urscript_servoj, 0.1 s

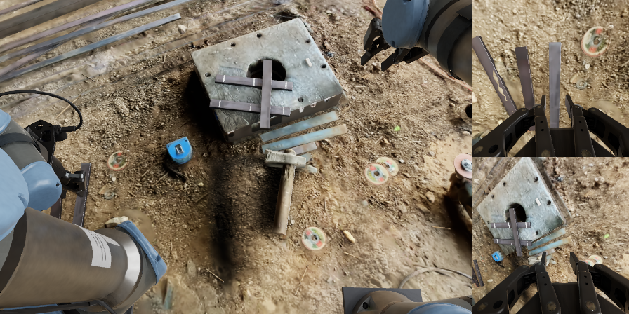R joints -81 -97 -108 -61 105 15, 527 -284 187, 3 26 -97, -11 -96 -26, 44. L joints -46 -90 -150 -34 93 38, 282 410 -6, -8 -1 -100, 10 -99 0, 36. Camera 74 0 748, 38 2 -93, 2 -100 -1
servoj([-1.4137, -1.6866, -1.8849, -1.0639, 1.8249, 0.2664]) # right
rq_move(127) # right
servoj([-0.7969, -1.5650, -2.6171, -0.5904, 1.6153, 0.6594]) # left
rq_move(149) # left

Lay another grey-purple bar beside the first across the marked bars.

rq_move(126) # right
servoj([-0.7745, -1.6910, -2.6455, -0.4508, 1.5990, 0.6863]) # left
rq_move(148) # left
